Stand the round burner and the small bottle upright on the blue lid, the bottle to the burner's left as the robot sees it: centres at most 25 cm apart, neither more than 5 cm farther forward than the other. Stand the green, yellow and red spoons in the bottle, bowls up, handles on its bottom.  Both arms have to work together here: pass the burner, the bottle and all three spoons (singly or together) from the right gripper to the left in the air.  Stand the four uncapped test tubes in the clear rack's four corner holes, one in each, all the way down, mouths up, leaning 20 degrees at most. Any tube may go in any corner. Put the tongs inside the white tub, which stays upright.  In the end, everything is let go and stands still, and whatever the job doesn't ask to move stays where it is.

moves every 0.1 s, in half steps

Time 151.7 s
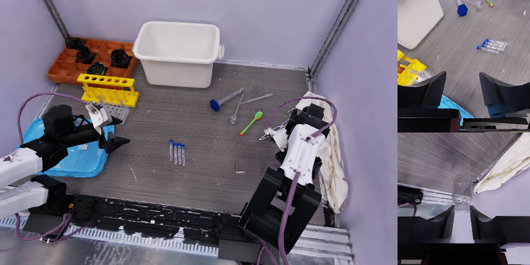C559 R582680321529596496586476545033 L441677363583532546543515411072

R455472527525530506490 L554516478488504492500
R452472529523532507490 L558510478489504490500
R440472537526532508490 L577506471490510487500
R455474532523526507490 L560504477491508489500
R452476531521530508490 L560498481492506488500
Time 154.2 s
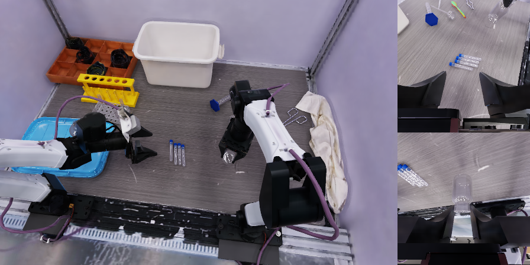C559 R524679339492600505588509453033 L464681353591530530531500405072

R421482549501538522490
R416482552499540522490
R412480552497544523490
R421480549498536521490
R413480551495538522490
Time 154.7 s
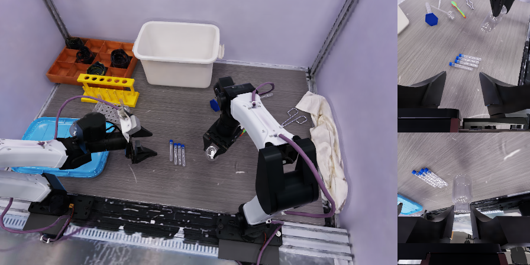C559 R510680344483599502575514435033 L464681353591530530531500405072

R409482551490542522490
R420480546491536519490
R412480547489538520490
R409480546485540520490
R421478543489534518490
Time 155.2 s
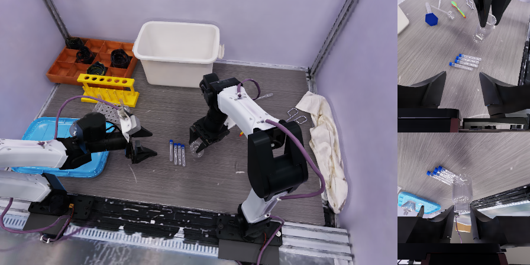C559 R497680349476597497559512420033 L464681353591530530531500405072

R417480540486534517490
R423480538485534516490
R422478536485532516490
R438480528489524514490
R447480524490522511490
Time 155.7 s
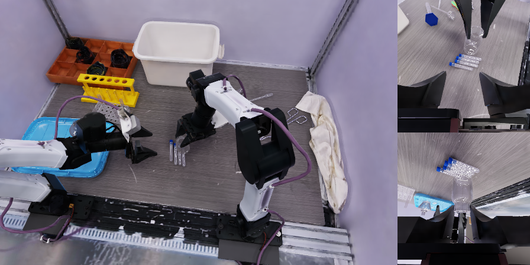C559 R486681353470595492544507411033 L464681353591530530531500405072

R452478524492520510490
R450478525492518510490
R454480519492514510490
R459482517491512509490
R463482515493512508490
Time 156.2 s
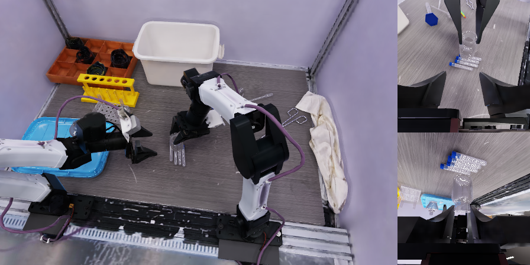C559 R481680356468594491536503407033 L464681353591530530531500405072

R463482515493510508490
R463482510493510508490
R467482511493508508490
R473480508494506507490
R479480507497504508490
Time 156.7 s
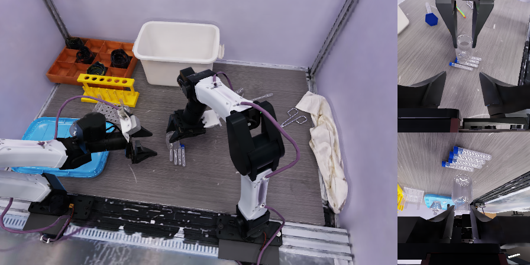C559 R478680357466594489531500405033 L464681353591530530531500405072

R481480507499502507490
R482482504498500505490
R483482506498500505490
R485484505
R491492500
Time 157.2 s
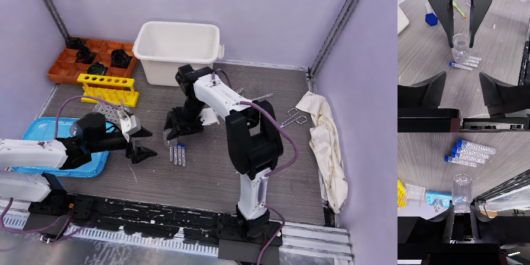C559 R476678358464593490531501405033 L464681353591530530531500405072

R498498496
hold
hold
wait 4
L511504504
L524508509
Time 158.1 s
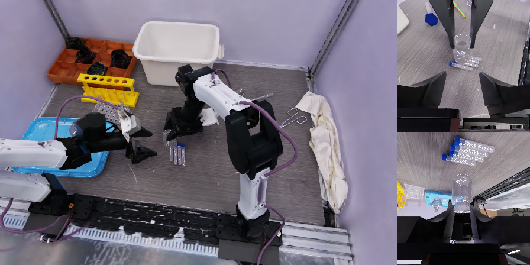C559 R476678357464593488531500405033 L464681353591530529531499405072

L542512516
L555508523
L552490527506498495500
L548478528508498490500
L543478526508498490500
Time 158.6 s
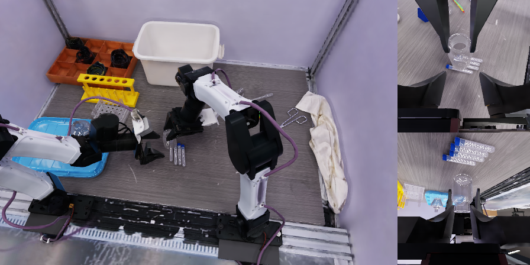C559 R476678357464593488531500405033 L470686355590534528530499405072

L542482525507498490500
L534484517505498491500
L531482514505498491500
L529482515503498492500
L533484518503498492500
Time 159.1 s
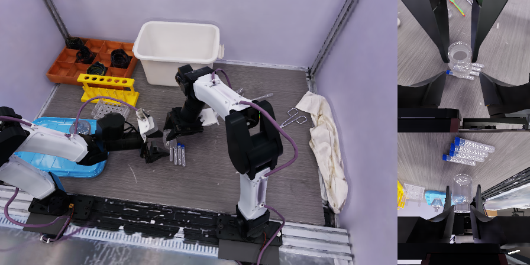C559 R476678357464593488531500405033 L474687356590533528530500405072

L533488518501498493500
L532490516501498493500
L526488512502498495500
L522484510504498494500
L518482510503498492500
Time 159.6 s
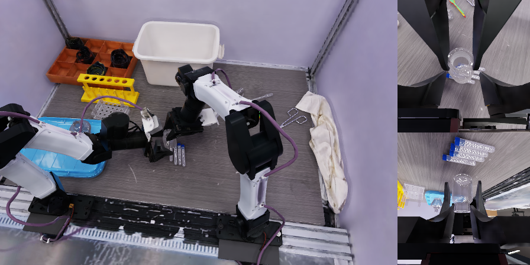C559 R476678357464593488531500405033 L477687357590533529530500405072

L516484510503498492500
L514484511503498492500
L513486509502498495500
L512488508
L509490505
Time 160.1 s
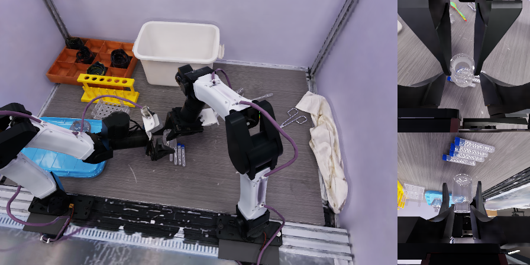C559 R476678357464593488531500405033 L478685359591530530531501405072

L505496502
hold
hold
hold
hold
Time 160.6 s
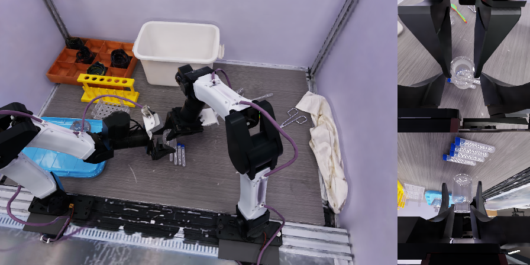C559 R476678358464593488531500405033 L479685359591530530531500405072

L499500498500502500460
L499500498500502500460
L499500498500502500460
L500500500500500500460
L499502498500500500460
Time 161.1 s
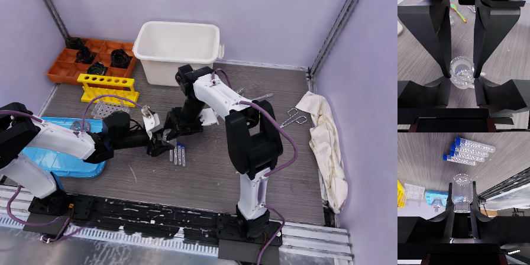C559 R476678358464593488531500405033 L479685359591530530531500405045

L500500500500500500460
L500500500
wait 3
R500500500500500500519
R500500500500500500519
R500500500500500500518
hold
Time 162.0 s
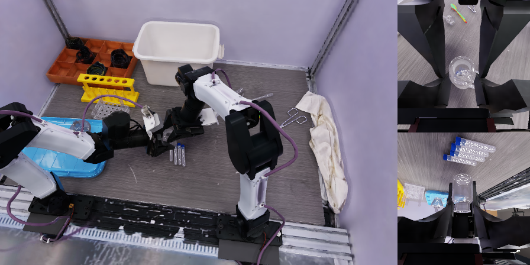C559 R476678358464592489531500405050 L479685359591530530531500405045

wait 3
R512494503
R523488507
R548478513
R570472518501496497500
R587488522506492495500 L490488502
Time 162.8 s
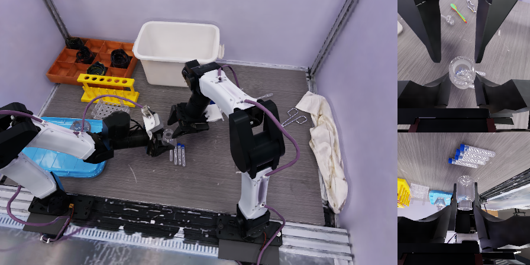C559 R481675362463593491530502405050 L479685359591530530531500405045

R592504519509484491500 L482476504501498502490
R586518511510480489500 L476466505501496502490
R586526511511476486500 L465444505501494502490
R590534514510476484500 L454430510501490502490
R588540514510476484500 L449432513500488504490
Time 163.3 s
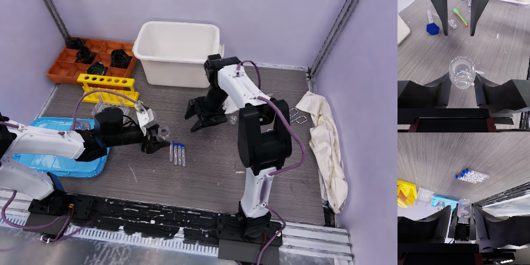C559 R496676368467594496537509408050 L475677359590529532534501406045

R592546517510476482500 L439436515499486507490
R592550519509474481500 L431446517496484511490
R590550518509474481500 L422458518495484513490
R589550521509474481500 L414468518494482516490
R588546523509474481500 L408478516494482516490
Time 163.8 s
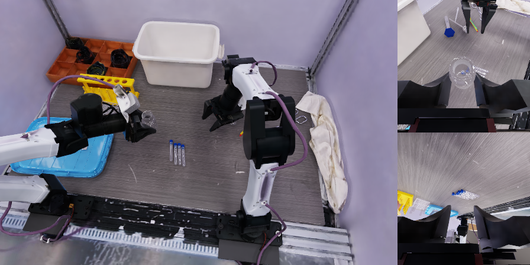C559 R512683373476597499548511413050 L463664363586529542544502410045

R589544525507474481500 L402486512494482516490
R568532519507478486500 L427496505495488513490
R567528522507478486500 L427498505495490513490
R570526523508478483500 L425498504494490511490
R580530529508476483500 L408494511494486511490
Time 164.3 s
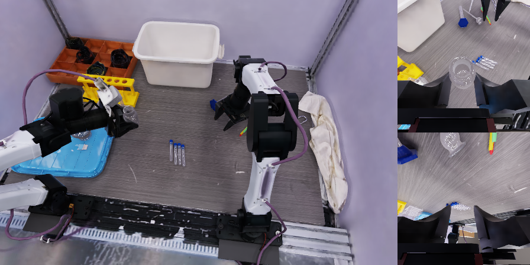C559 R523688377482598500558510419050 L448662366578535552554502416045

R570528523504482485500 L428490507497490508490
R572530522503482483500 L432492500499492507490
R572530522503480483500 L429500499497492508490
R582530526502478481500 L413502503494488507490
R571526520501482484500 L428500502496490506490
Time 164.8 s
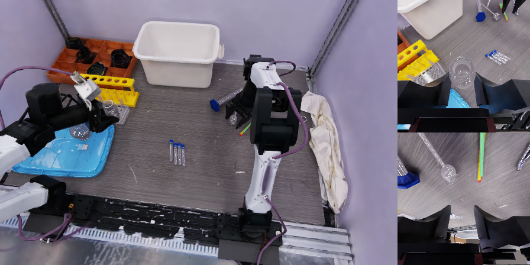C559 R535693382489599501566508425050 L431661371570537562565503424045

R575528520499482483500 L435500497495494504490
R575528520499478483500 L435502497497496503490
R584530525499476483500 L421500501497492503490
R572528513497482484500 L438498500499494503490
R551520501497488488500 L445498495500496500490
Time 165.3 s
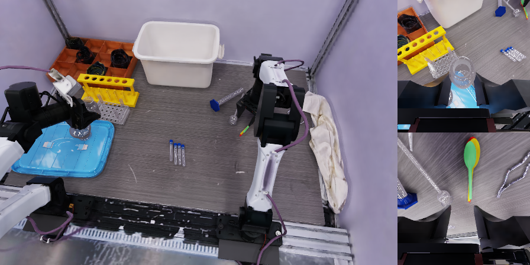C559 R547698387496600501573504431050 L416661374561539569574502433045

R526508495496492491500 L443500495500498500490
R516502497497494495500 L425500499499492498490
R514502496497496495500 L442500498
R513504494497496495500 L448502497501498497490
R509506491496496495500 L446506498500498496490
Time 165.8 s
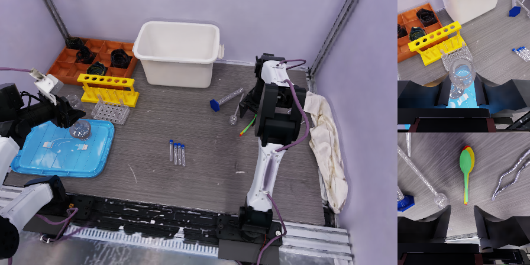C559 R550698388498600501575502433050 L403661376554537575580504441045

R506506493 L430512501500492496490
R502506495 L446510498500494496490
R500504496 L453510499502498495490
L450512501505498496490
L434516506506492495490
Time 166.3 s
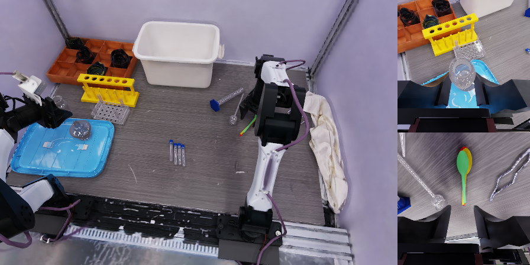C559 R550699387499600500575500434050 L388665378546538580587500450045

L447510505507494497490
L454520506509496496490
L457530507512496497490
L443546506511492495490
L459544501506494495490
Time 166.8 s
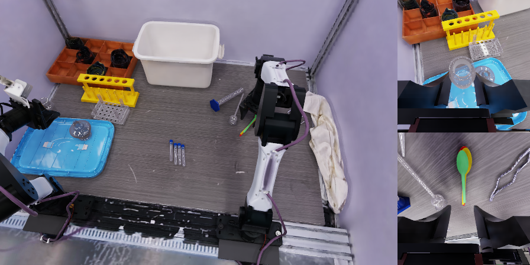C559 R550699387499600500575500434050 L375671381537535586592499460045

L468548502507498497490
L471552504508500498490
L468566502507498497490
L467578500505496497490
L471570500508496498490
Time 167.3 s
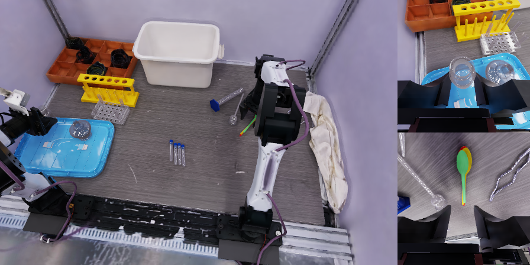C559 R550699387499600500575500434050 L367683382533534588594497466045

L477558502512498501490
L487534500510500502490
L497526497510502502490
L505522496509504500490
L509532491505504497490
